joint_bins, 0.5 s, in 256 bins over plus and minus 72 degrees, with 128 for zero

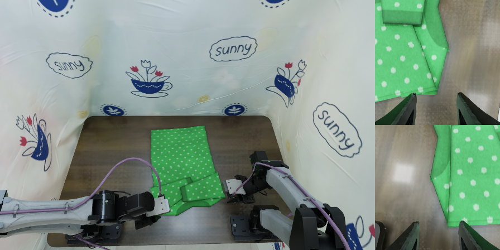R joints 0 65 26 -60 -37 -101, 101 -208 67, -13 61 -78, 99 15 -5, 36. L joints -80 56 26 -28 -2 -3, 46 74 81, 12 -51 -85, -97 -23 0, 38. Camera -97 -17 880, 55 -3 -83, -2 -100 3

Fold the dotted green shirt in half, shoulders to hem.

129 128 128 128 128 128 104 128 128 128 128 128 129 108
